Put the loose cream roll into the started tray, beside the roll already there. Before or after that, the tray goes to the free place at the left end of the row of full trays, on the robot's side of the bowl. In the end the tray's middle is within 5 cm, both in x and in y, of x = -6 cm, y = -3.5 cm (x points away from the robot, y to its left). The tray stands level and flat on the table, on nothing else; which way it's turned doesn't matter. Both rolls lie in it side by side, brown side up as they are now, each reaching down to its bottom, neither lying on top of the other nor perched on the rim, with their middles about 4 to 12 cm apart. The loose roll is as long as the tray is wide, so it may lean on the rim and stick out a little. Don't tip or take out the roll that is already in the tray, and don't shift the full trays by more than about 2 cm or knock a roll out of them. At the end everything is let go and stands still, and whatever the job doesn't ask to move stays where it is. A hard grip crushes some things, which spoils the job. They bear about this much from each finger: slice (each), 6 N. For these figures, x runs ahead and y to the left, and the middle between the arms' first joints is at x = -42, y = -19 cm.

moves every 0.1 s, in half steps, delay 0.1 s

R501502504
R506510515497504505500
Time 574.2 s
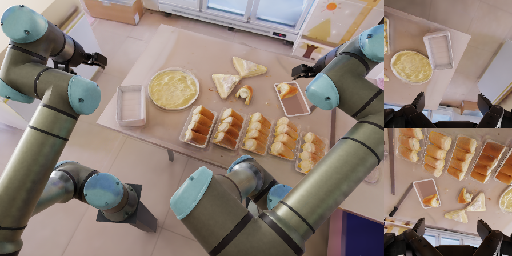C561 R600652382502588547400500505087 L417650392502588548400500505087

R511524534492508510500
R515538554487512514500
R514552573483516516500
R511568588480520517500
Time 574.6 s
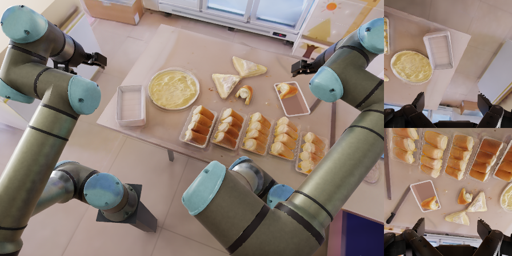C561 R602659390498591541401493512087 L417650392502588548400500505087

R503588604478522518500
R491606613475524514500
R476624619474526513500
R459640619471528509500
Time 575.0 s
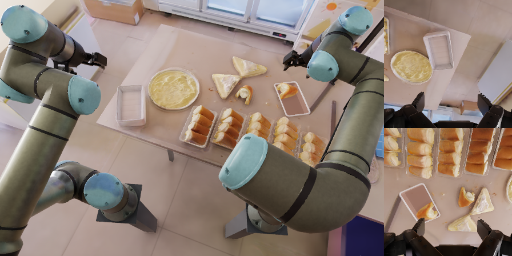C561 R601678411494596527405486529087 L417650392502588548400500505087

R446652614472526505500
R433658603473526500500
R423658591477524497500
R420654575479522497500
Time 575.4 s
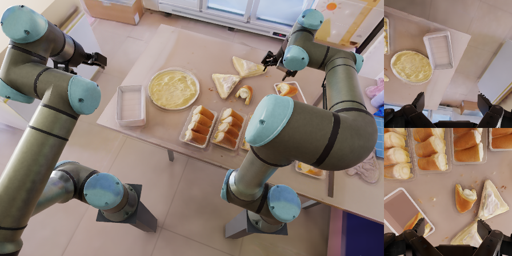C561 R589706430495599511412491547087 L417650392502588548400500505087

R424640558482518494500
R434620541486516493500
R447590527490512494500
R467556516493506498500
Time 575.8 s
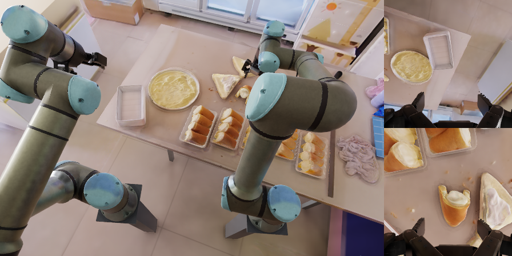C561 R576731439500600501418499557087 L417650392502588548400500505087

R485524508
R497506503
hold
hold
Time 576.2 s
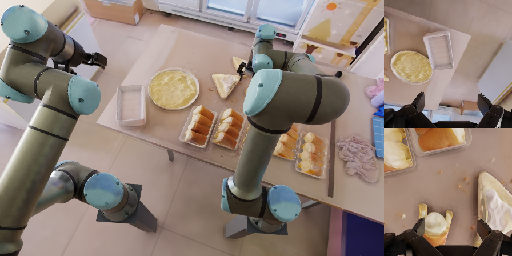C561 R575732439500600500418500557087 L417650392502588548400500505087

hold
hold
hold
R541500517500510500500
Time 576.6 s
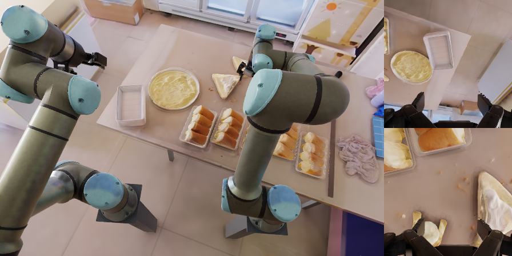C561 R575732439500600500418500557087 L417650392502588548400500505087

R622500542500526500500
R656502548500532500500
R603502526500520500500
R530502505
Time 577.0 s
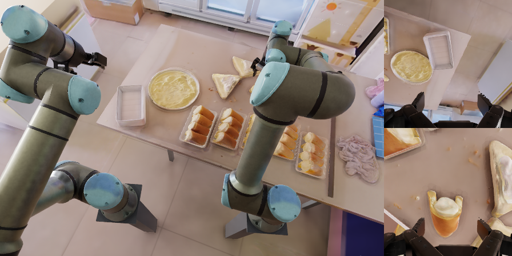C561 R596733446500600500427500569087 L417650392502588548400500505087

hold
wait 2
R500530500
R500584500
R500608498
